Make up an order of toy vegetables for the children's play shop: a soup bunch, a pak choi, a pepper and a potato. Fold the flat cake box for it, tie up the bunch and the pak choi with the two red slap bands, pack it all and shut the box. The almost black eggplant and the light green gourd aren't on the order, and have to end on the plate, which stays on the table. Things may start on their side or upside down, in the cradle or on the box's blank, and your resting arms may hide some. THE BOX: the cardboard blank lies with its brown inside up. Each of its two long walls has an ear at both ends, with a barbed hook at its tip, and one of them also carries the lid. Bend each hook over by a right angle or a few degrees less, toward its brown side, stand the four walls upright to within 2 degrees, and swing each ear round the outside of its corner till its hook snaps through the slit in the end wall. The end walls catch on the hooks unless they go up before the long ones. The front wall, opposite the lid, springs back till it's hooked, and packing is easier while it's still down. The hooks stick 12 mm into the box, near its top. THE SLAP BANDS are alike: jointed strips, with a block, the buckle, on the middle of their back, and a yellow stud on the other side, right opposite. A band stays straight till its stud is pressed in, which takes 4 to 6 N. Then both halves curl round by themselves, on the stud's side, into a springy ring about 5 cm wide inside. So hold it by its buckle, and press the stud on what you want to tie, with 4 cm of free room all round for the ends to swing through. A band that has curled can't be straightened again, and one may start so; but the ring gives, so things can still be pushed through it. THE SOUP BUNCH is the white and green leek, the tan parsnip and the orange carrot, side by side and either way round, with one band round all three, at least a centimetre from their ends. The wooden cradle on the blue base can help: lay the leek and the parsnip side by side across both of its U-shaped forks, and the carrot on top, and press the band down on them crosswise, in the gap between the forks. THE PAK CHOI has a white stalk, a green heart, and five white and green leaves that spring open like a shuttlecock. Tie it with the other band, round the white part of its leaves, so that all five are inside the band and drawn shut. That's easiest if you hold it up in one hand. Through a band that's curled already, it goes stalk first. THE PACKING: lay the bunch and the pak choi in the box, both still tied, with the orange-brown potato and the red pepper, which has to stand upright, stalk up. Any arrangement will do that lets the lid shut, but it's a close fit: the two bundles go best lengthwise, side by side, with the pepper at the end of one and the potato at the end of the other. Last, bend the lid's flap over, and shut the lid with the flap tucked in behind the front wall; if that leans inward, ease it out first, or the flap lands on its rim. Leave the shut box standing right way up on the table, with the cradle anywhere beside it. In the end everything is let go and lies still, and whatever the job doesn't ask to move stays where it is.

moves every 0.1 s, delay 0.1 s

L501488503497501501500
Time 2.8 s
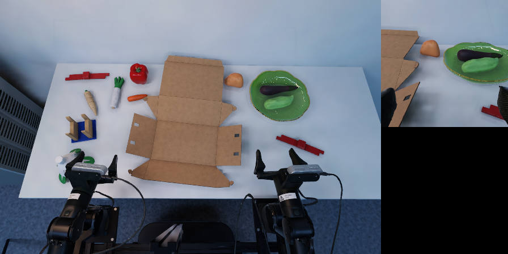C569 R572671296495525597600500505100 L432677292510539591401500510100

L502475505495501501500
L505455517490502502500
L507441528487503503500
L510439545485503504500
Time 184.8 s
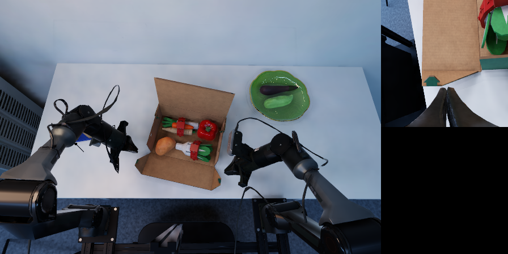C569 R534688281445582485521531593000 L457688299548587486491489401000

hold
hold
hold
hold
hold
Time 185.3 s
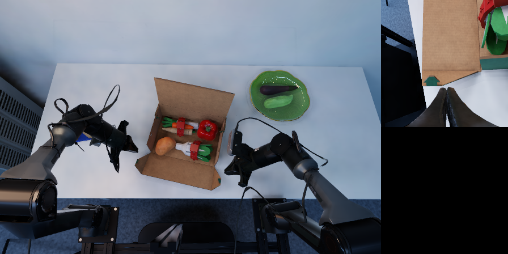C569 R534688281445582485521531593000 L458687299548586486491489401000

hold
R497503491496498502500 L498504494
R494506482492496504500 L495508487500502500500
R491512480492496504500 L497514484
R489515481494498503500 L499517484502501500500
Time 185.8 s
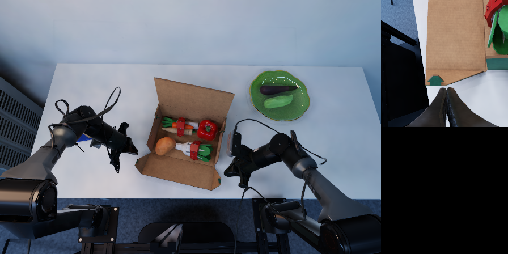C569 R533690278444580478516536592000 L457689296548586482489486402000

R490515486497500502500 L500517488506500499500
R492514491 L500517489509499498500
R494512494 L500514491510500498500
R496510496 L499513493510500498500
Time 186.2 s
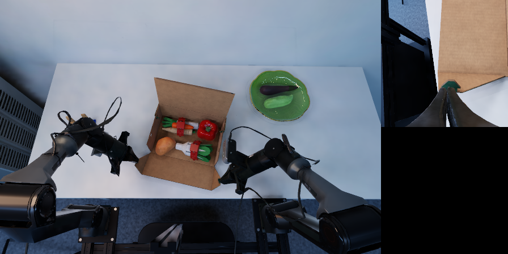C569 R531694273443579475514539591000 L457695291549586487489491401000

R497507497 L499508497507499499500
R498504499 L499504500505499499500
R499505497503502499500 L498501502503499500500
R499508495507502498500 L498500502
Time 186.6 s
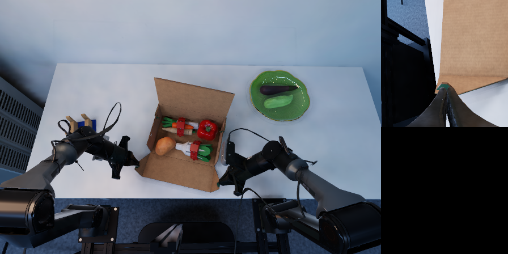C569 R530695273443579476514538591000 L458697290549586490488495401000

R498511493512502497500 L498500502
R497512493517502497500 L498499502501499500500
R497511495517503497500 L498499502
R498509496515503497500 L498499502
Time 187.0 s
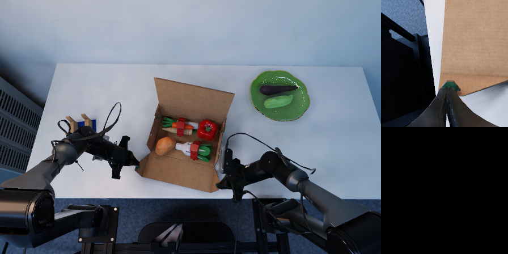C569 R529699270447584487513523596000 L458697290549586490488495401000

R499505499509504499500 L499499502
R500502501504504500500 L499499502
R504495502502504500500 L495494504
R508488501502503500500 L492488506
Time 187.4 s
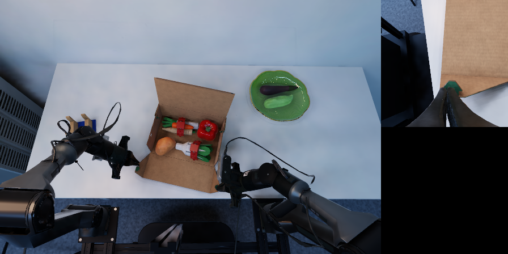C569 R529700269448585493514516598000 L457697290550586490489495401000

R512484502497509500514 L489482507501499501514
R513483504492515500506 L486479507502499502507
R510489509484529499505 L487482504503499502508
R506496512477539499500 L489486502504498502500
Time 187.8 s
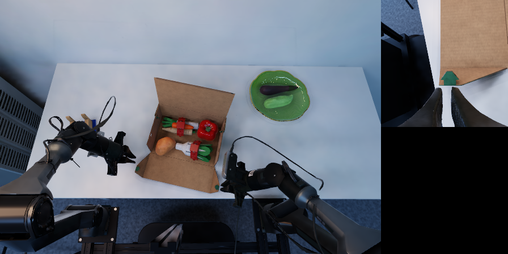C569 R532696269448585494527523593005 L454691293549587492489497401007

R504501516472548498507 L490489500505498503513
R503503518470551498507 L491489500505497503510
R503504518468553498509 L490489500505497503514
R502504519468555498506 L490489500505497503510
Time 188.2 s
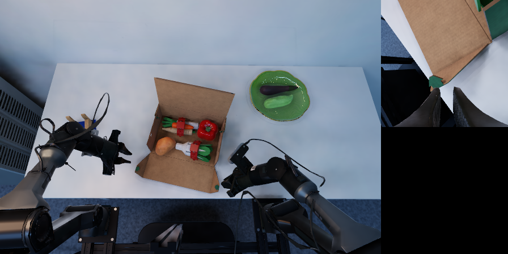C569 R534696274448585495569546556014 L452687293547588498492502400024

R502504519469553498508 L491490500506497503513
R502503519471552498506 L491490501506497503509
R498508515478541499505 L492493501504498502508
R494512511484532499500 L494495500503498502500
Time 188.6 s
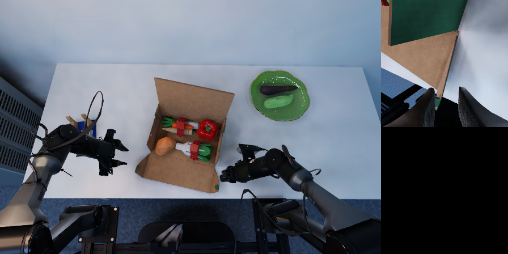C569 R534698278448585493585552496023 L449684293545589504495507400038

R487519504492519500500 L496497500
R483526498496511500500 L497498500
R484526494499506500500 L497499500
R487522495500504500500 L497499500
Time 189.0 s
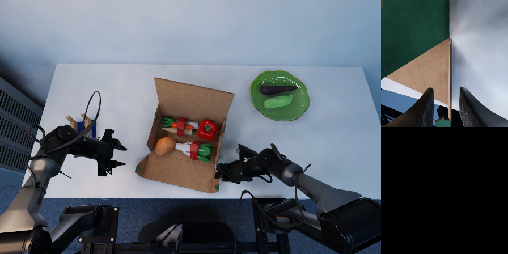C569 R529705278447585494583551479023 L449683293545589505495508400039

R494513498501503500477 L498499500
R499507500501502499477 L498500500
R502504500500502499489 L498500500
R502502500 L498499500
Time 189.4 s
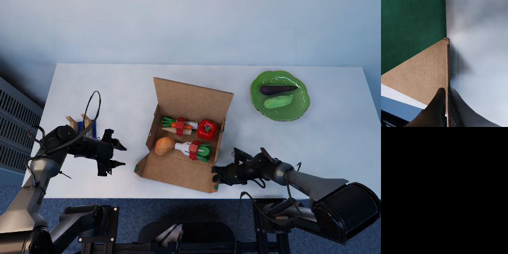C569 R527708277447584495583551478002 L449683293545589505495508400039

R502502501 L498499500
R501502500 L498500500
R502500501497501500499 L498500500
R502499502493501501499 L498500500
R502494503483501503499 L498500500
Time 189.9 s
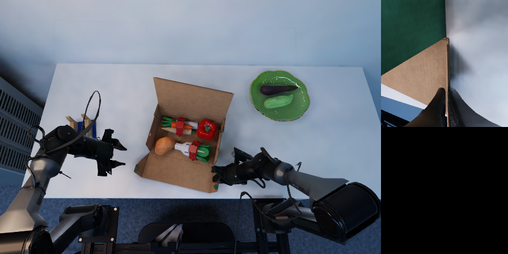C569 R527707278446584493583551476002 L449683293545589505495508400039

R503491505476500505499 L498500500
R505489506471500506499
R505489506470500506499
R505492505476500505499
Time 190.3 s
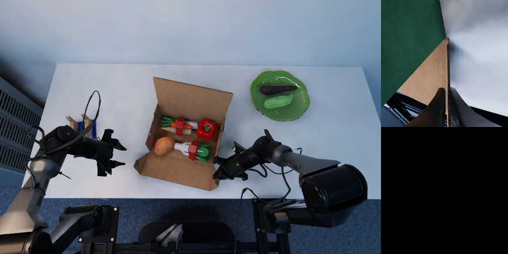C569 R527704280440574469579548462002 L449683293544589506495509401039

R504494504482500503498
R504497501490500501522
R503499500495500500522
R502500499498501500516
